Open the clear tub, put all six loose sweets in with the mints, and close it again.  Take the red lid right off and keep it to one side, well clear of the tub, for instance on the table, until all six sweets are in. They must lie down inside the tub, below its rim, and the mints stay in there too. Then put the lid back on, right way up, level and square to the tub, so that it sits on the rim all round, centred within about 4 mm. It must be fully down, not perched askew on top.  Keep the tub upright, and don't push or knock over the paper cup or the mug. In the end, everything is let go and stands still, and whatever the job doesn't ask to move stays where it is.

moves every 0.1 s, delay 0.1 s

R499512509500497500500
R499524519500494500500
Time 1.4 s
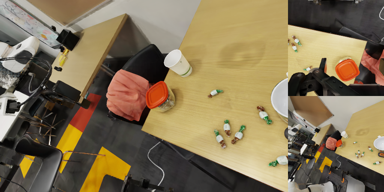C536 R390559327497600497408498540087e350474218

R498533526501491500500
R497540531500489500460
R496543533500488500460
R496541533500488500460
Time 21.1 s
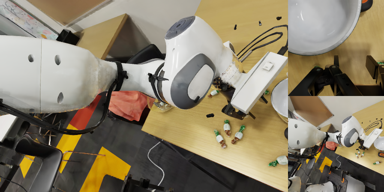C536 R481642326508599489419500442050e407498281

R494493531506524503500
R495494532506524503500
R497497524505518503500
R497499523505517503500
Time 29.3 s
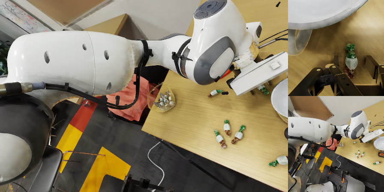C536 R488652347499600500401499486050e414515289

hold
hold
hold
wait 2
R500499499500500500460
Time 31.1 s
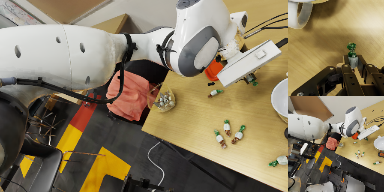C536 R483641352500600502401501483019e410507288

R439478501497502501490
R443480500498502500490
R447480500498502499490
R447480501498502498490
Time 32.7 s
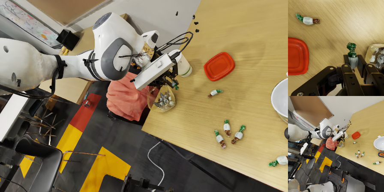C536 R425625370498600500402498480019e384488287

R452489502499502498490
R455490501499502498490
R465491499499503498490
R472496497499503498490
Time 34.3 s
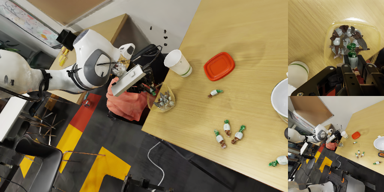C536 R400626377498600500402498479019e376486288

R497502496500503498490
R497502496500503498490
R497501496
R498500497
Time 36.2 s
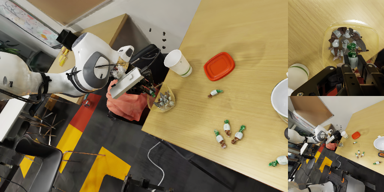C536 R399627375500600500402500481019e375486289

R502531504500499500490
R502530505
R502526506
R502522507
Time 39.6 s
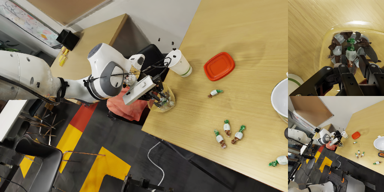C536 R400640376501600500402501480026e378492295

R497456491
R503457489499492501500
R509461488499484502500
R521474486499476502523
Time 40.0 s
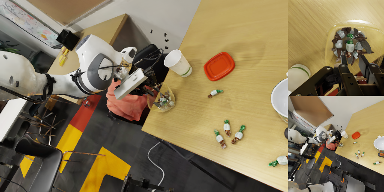C536 R401628376502600501402502478026e376487289

R531485484499473502523
R537496484499471502521
R538503484499470502512
R537507486499470502500
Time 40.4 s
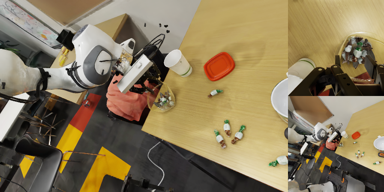C536 R411622372502600501410502456048e378484284

R536510489499469502500
R536513491499469502500
R537515494499469502500
R538517497499469502500
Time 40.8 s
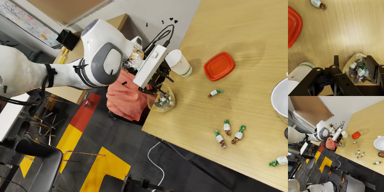C536 R423623367502600500426502433050e383484283

R540518499499470503500
R540520500499470503500
R540521500500469503500
R540523500500469503500
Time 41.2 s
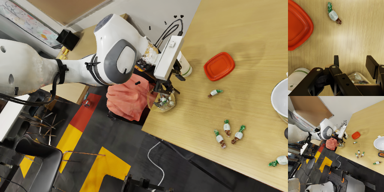C536 R434626363502600500447501415050e389487283

R539524501500469503500
R527520504500478503500
R524521505500479503500
R520521506500480503500
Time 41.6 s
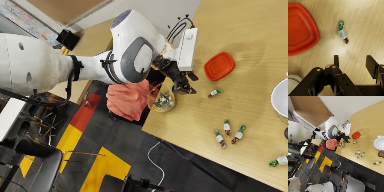C536 R445631360502600499470500405050e395491283

R519521506500481503500
R515518506501485503500
R512518506501487503500
R509518507501488503500
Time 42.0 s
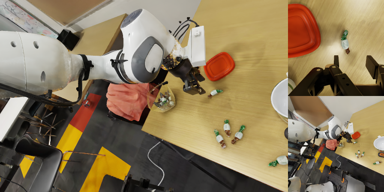C536 R450635359502600499484499401050e399494284

R507518507501489502500
R506518508501489502500
R506517508502490502500
R506517508502490503500
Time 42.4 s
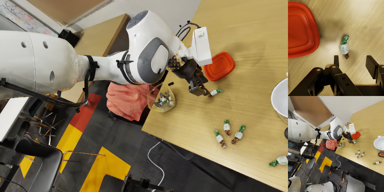C536 R452638359502600498493498400050e401496285

R507517508502491503500
R507515508502492502500
R505513509502494502500
R503510509503495502500
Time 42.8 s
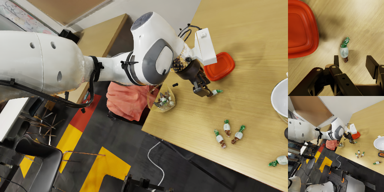C536 R453640358501600497499497400050e403498285

R502508510503496502500
R502507509503497502500
R502507509503497502500
R502507507502498502500
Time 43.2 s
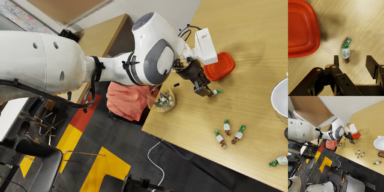C536 R453641359501600498501498400050e404499285

R502506505
R501504503
R500501502
R499499501
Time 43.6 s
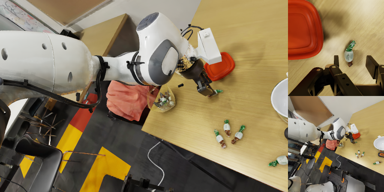C536 R454643360500600499503499400050e406501285

R498498500
R498498500
R498498499
R499498499
R499498498
R499498498
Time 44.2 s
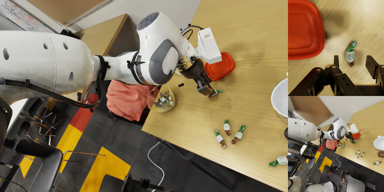C536 R454643361500600500503500400050e406501286

R499498498
R499498498
R498506499500497500500
R498512499500495500500
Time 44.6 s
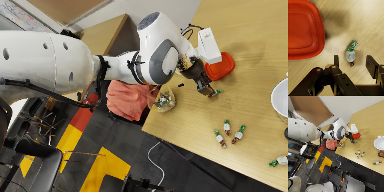C536 R454643361500600500503500400050e406501286

R497516500500494500500
R497519500500495500500
R499518501500496499500
R500517501500497499500
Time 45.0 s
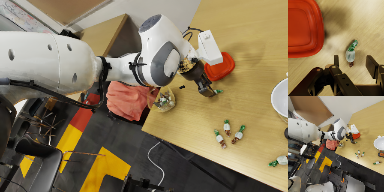C536 R453645361499600500507500400050e407502286

R501515501
R501515500
R502515500
R502514500
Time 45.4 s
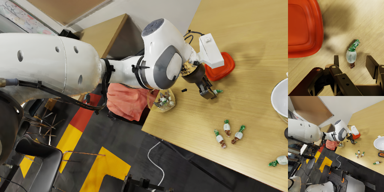C536 R452648360498600500507500400050e407504287

R503512500
R504509500500498497500
R505507500500498497500
R505506500500498497500
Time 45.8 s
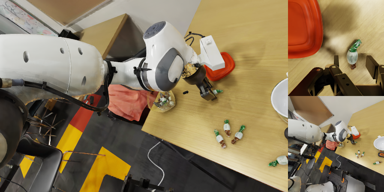C536 R451650360498600500507500400050e408505287

R504506500499498498500
R503506500
R502505500
R502503502
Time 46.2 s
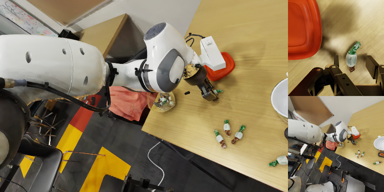C536 R452651360499600500510500400050e408505288

R502501502
R501499502
hold
hold
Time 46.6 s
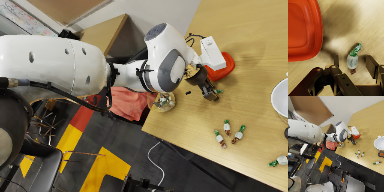C536 R452651360499600500510500401050e408506288

hold
hold
hold
R499500499500501500460
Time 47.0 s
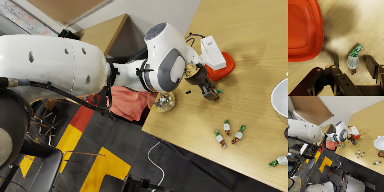C536 R452651361500600500510500400050e408506288

R499499499500500500460
R499499499500500500460
R499499499500500500462
R499499499500500500471
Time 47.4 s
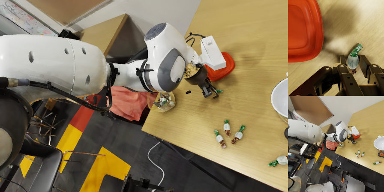C536 R453651361500600500509500400024e408506288

R499499499500500500480
R498485497500500500484
R496470495500500500484
R495459495500508500484
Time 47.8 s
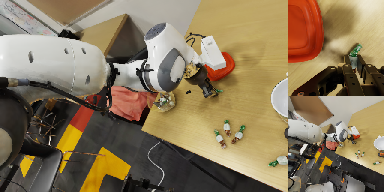C536 R453651361500600500509500400016e408505288

R492451495500515500490
R486450495500521501490
R480452496500524502490
R472458497500526503490
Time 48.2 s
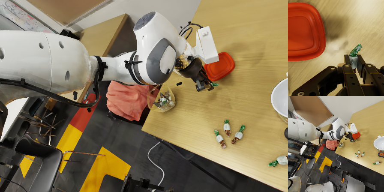C536 R454640362502600500495500400016e404499285

R467463499500527503490
R462469500500527502490
R460473501500527502490
R459478501500527502490
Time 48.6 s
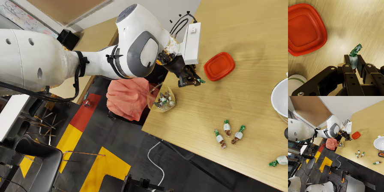C536 R446630364501600500470500405016e398493284

R459480501500527502490
R459483501500527501490
R459485501500527501490
R459487502500527501490
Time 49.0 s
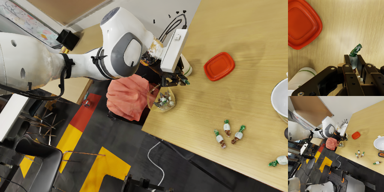C536 R435626368501600500446500416016e391489284

R459489502500527502490
R460490503500527502490
R461492503501527502490
R461493503501527501490
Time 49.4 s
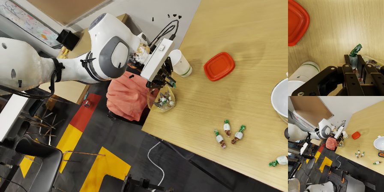C536 R424624371501600499426500433016e386487285

R461494503501527501490
R472494501501520501490
R474495501501518501490
R478496501502517501490
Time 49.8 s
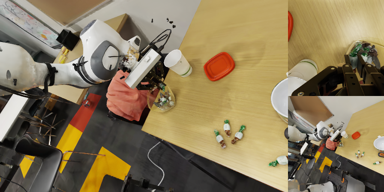C536 R414624374501600498412500452016e382486286

R479497501502516501490
R482497500502512501490
R485499499502511501490
R487500499502510501490
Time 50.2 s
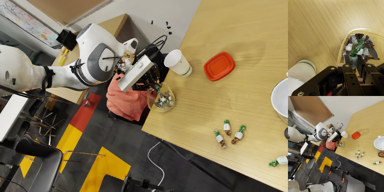C536 R408624375501600498406500465016e379486287

R489501499502510501490
R489502499502509501490
R489503499502509502490
R489504500502509502490
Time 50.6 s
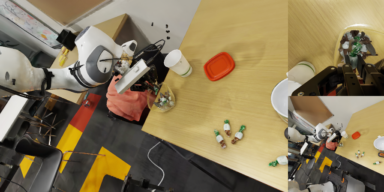C536 R406625376501600498404501473016e378486288

R490504500501508502490
R493503500501505501490
R495503500501503501490
R497502500
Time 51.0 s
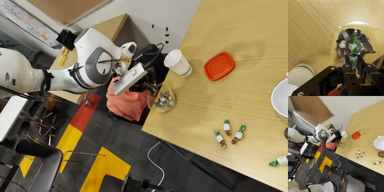C536 R404626376501600498402501479016e377486288

R498502499
R498502499
R498502499
R498502500
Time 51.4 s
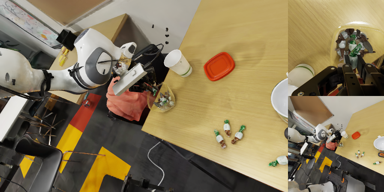C536 R404626376501600499402501480016e377486288

R498501500
hold
hold
hold
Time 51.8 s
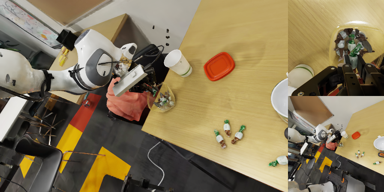C536 R403626376500600499402500481016e377486288

hold
hold
R501511501
R501520502
R501527502
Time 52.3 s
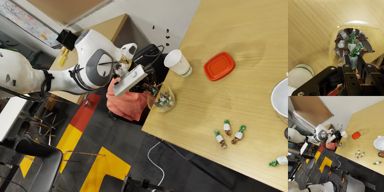C536 R403627376500600500402500481016e377487289

R500527502
R500524502
R501519503
R501514503
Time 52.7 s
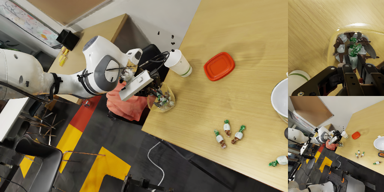C536 R403634375500600500402500481016e379490292

R502512504
R502511504
R502511504
R502511503
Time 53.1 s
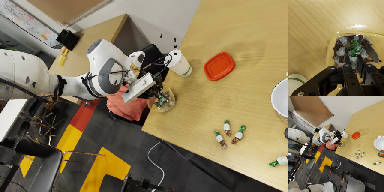C536 R402638375499600500402499481016e379491294

R502509504
R502507504
R502504505
R502502505
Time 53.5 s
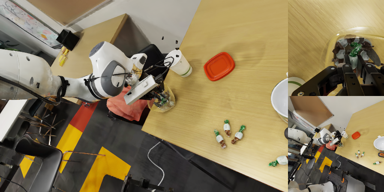C536 R402640374499600500402499481016e380493295

R502501505
R503501505
R503501505
R503502503
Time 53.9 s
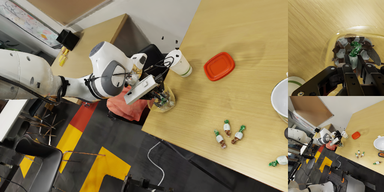C536 R402640375499600500402499481016e380493295

R502502502
hold
hold
hold
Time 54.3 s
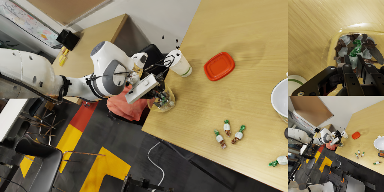C536 R403641376500600500402500480016e380494296

R500498498
R499498498
R499498498
R499498498
R499498498
R500498499
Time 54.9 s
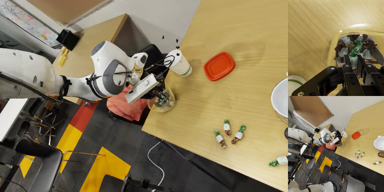C536 R403641376500600500402500480016e380494296

R500498499
R500497499500501500514
R500497499500501500507
R500497499500501500507
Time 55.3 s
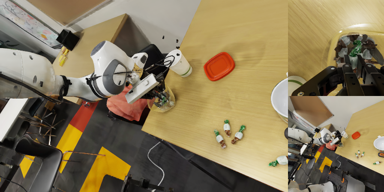C536 R403641376500600499402500480019e380494296

R500497499
R499484497
R498472494
R498463494
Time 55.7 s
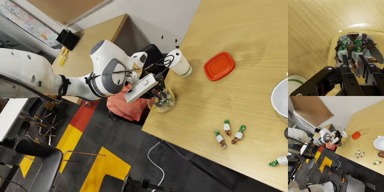C536 R403639376500600499402500481023e380493295

R497458494
R504462483
R510469472
R515477466
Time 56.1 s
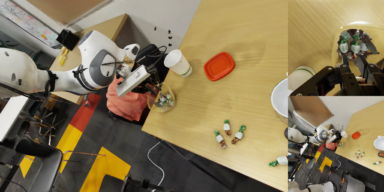C536 R405628376501600499402501481023e378487289

R521488459501499502519
R524497456501498502519
R526503455501497502516
R517504467502497502508
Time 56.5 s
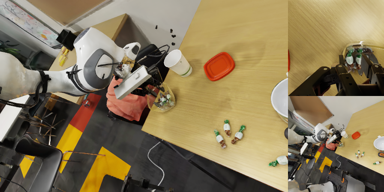C536 R412623365502600497401501483038e378483282

R517506470503497502500
R518508470504498502500
R522509466504498502500
R517507473504498502500
